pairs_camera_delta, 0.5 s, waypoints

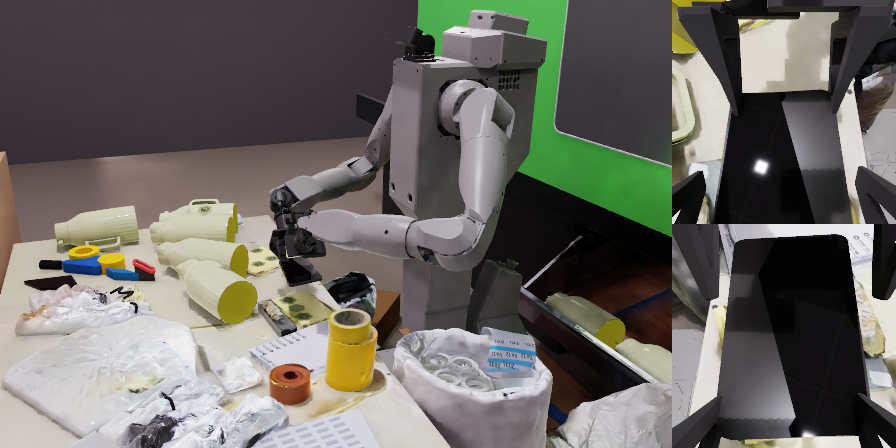R -131 105 2006, 24 84 -48, -95 11 -30, 75. L -113 97 1933, -22 44 87, 95 -10 30, 90. Camera 925, 0 -94 -34

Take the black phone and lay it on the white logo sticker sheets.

R: position x=+0 y=-1 z=-1 rotation rx=-0.3 ry=-0.1 rz=+0.0 grip=-40 | L: position x=+0 y=+26 z=+20 rotation rx=-0.1 ry=+0.0 rz=+0.1 grip=+1
